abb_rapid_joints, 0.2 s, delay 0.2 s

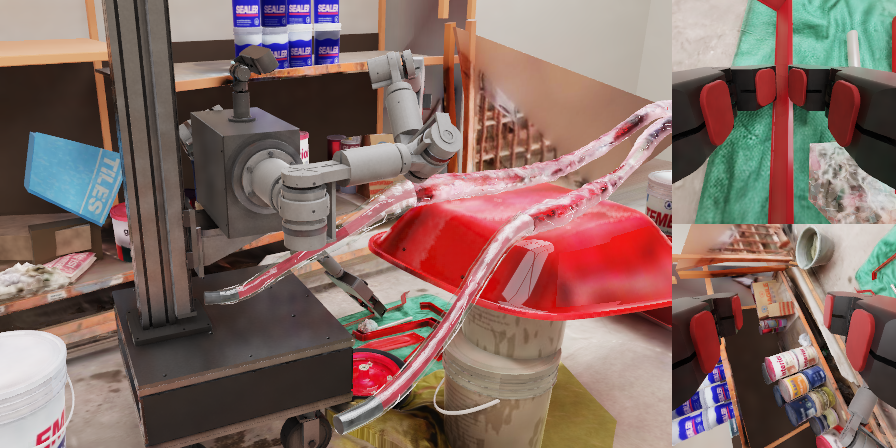R joints 1 97 48 -77 -125 -77 -74, 673 166 845, 51 72 -47, -27 -38 -88, 106. L joints -114 -87 149 -4 88 17 -158, 726 478 25, 65 14 -75, 19 -98 -2, 7. Torso joints 111. Base. Head 0 60. Camera -357 -1509 1218, 39 86 -34, 91 -41 0
T_ROB_R: MoveAbsJ [0.6,97.0,48.0,-76.9,-124.6,-77.2,-73.8], vmax, fine, tool0;
T_ROB_R: g_MoveTo 106.0;
T_ROB_L: MoveAbsJ [-114.3,-87.2,148.6,-4.2,88.3,16.9,-158.2], vmax, fine, tool0;
T_ROB_L: g_MoveTo 7.0;
Set_torso [111.2];
Set_base [0.0,0.0,0.0];
Set_head [0.0,59.5];

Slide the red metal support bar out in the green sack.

T_ROB_R: MoveAbsJ [0.1,97.0,48.0,-77.4,-124.8,-77.2,-73.8], vmax, fine, tool0;
T_ROB_L: MoveAbsJ [-114.0,-87.5,148.4,-4.5,88.4,17.4,-157.9], vmax, fine, tool0;
T_ROB_L: g_MoveTo 18.8;
Set_torso [114.6];
Set_base [-0.1,0.0,0.3];
